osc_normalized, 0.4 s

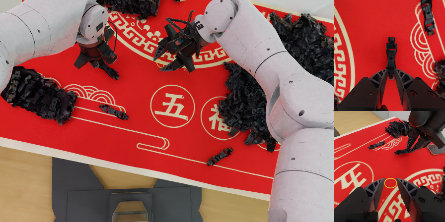R 493 -97 71, -17 58 -80, 86 48 17, 31. L 507 96 30, -2 -4 -100, -77 64 -2, 22. Camera 139 -4 851, 25 -13 -96, -3 -99 12

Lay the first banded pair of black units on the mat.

[-0.015, 0.075, 0.050, 0.237, 0.136, -0.185, 0.55, -0.036, -0.052, 0.081, -0.126, 0.053, 0.315, 0.78]
